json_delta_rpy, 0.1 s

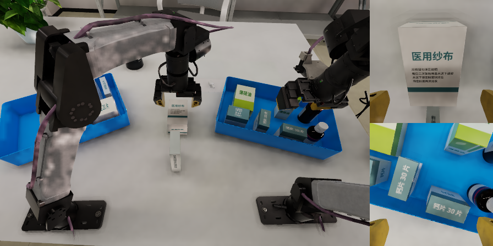R 230 -324 172, 25 0 -97, 0 -100 0, 82. L 304 8 106, 0 1 -100, -4 -100 -1, 87. Camera -82 -1 540, 58 -2 -82, -2 -100 1

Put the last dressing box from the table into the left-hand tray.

{"right": {"position": {"x": 0.3, "y": 0.0, "z": 0.5}}, "left": {"position": {"x": 3.7, "y": -3.3, "z": -10.2}, "rotation": {"roll": -0.6, "pitch": -0.7, "yaw": 0.0}}}
